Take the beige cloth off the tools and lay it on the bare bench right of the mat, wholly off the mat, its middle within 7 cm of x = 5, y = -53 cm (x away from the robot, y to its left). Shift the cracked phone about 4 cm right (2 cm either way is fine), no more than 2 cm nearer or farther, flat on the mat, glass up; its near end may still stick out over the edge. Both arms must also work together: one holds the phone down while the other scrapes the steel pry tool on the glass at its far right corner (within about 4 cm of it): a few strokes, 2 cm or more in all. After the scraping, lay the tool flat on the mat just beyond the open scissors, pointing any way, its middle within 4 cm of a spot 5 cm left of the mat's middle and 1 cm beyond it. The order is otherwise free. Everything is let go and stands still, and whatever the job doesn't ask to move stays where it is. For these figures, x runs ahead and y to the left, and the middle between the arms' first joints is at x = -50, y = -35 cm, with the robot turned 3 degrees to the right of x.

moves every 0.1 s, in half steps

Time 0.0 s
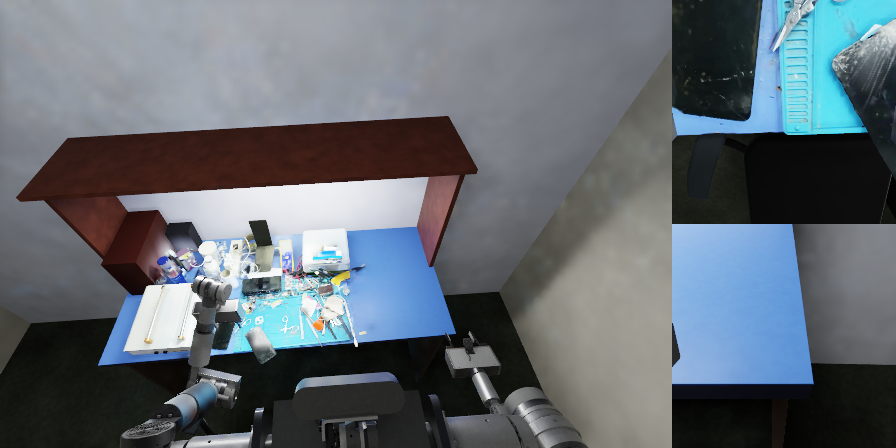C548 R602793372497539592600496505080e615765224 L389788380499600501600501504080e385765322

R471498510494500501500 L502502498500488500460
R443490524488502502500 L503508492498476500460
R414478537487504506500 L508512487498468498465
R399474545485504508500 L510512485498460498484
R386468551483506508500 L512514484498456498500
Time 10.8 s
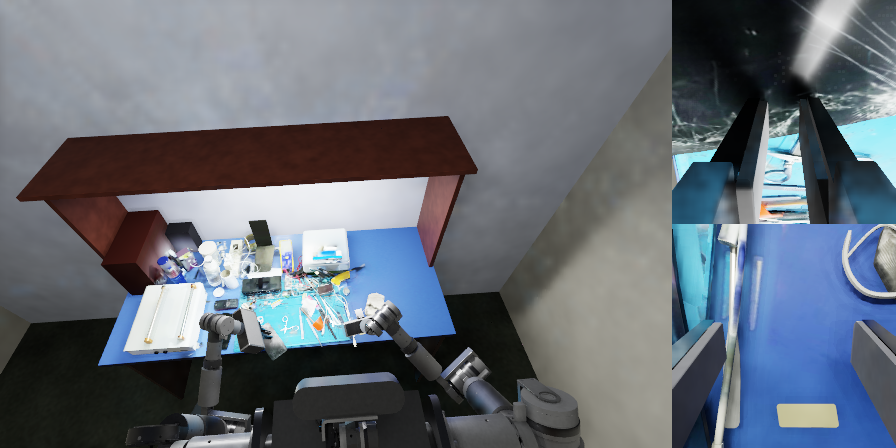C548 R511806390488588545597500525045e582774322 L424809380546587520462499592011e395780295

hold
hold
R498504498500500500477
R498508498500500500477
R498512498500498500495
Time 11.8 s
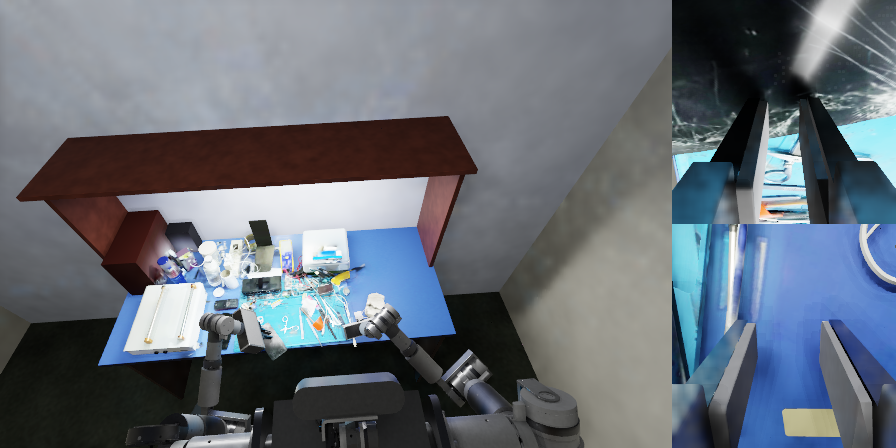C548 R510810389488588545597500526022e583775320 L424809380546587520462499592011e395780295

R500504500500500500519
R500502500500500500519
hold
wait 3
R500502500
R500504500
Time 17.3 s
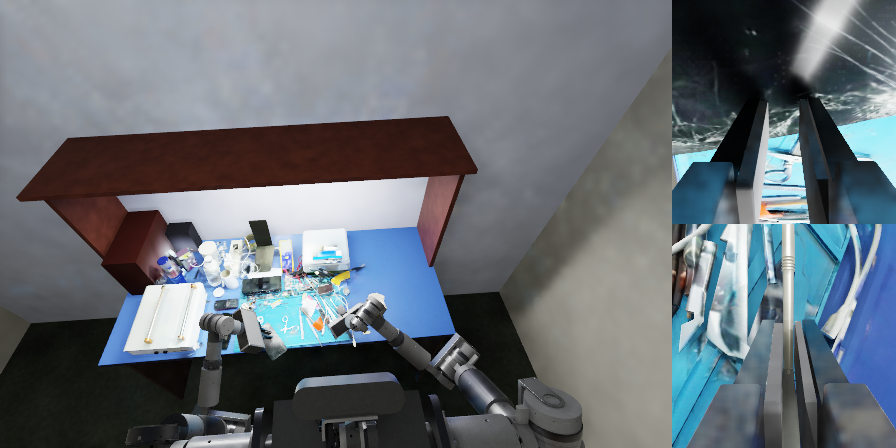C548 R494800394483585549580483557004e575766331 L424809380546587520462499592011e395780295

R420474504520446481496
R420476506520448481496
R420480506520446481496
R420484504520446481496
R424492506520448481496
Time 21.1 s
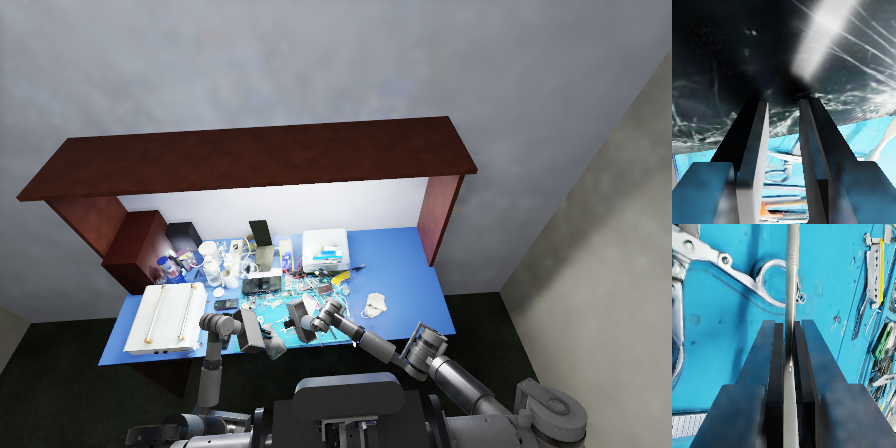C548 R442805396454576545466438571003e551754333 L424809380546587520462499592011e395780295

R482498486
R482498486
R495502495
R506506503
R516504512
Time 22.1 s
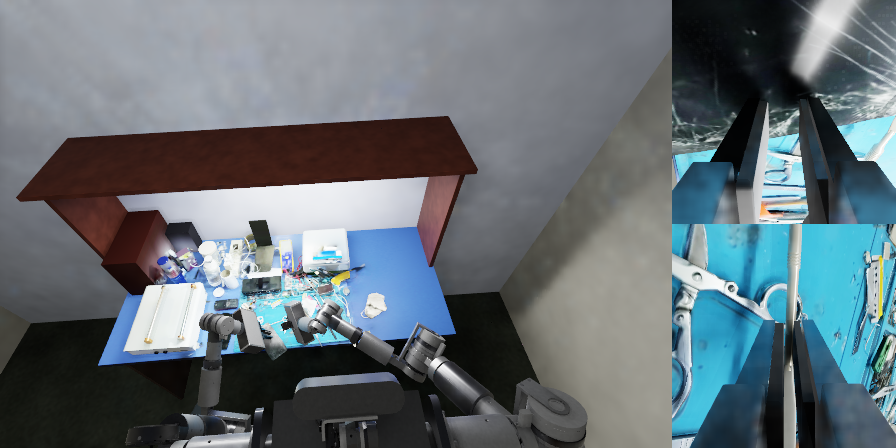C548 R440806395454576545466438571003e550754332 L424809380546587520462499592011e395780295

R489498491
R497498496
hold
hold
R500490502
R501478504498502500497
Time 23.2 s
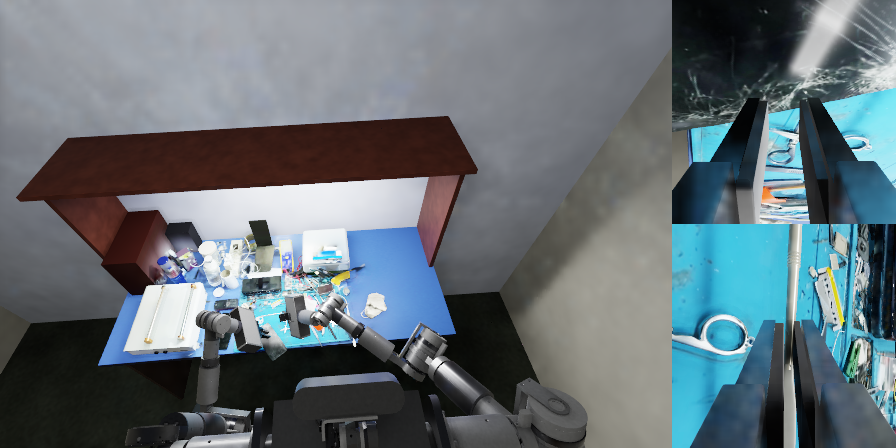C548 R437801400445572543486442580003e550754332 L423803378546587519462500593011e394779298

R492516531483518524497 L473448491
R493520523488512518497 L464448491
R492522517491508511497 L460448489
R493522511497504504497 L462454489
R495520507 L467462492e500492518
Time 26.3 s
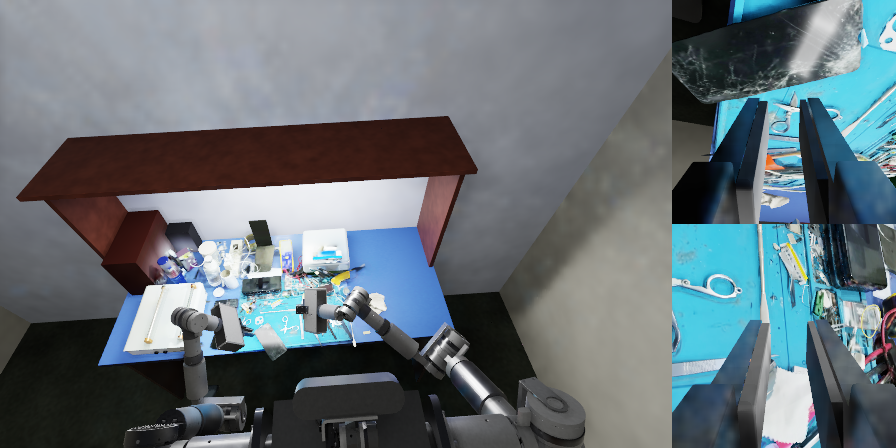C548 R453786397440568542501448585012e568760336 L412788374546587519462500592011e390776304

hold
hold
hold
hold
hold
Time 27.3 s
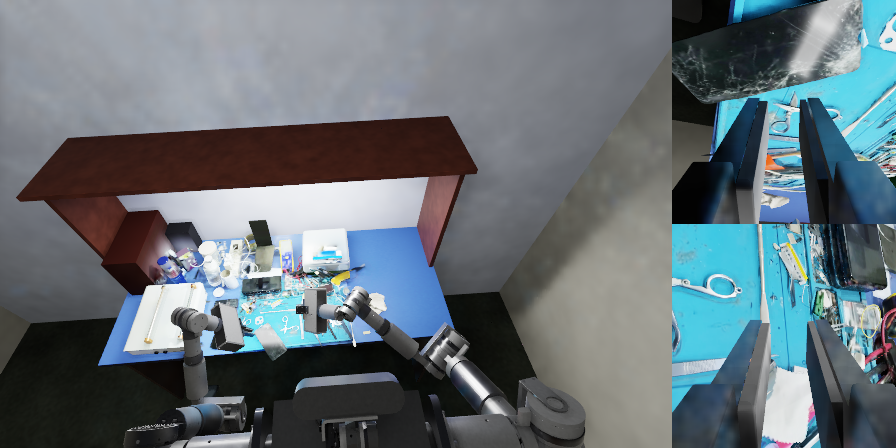C548 R453786397440568542501448585012e568760336 L412788374546587519462500592011e390776304

done
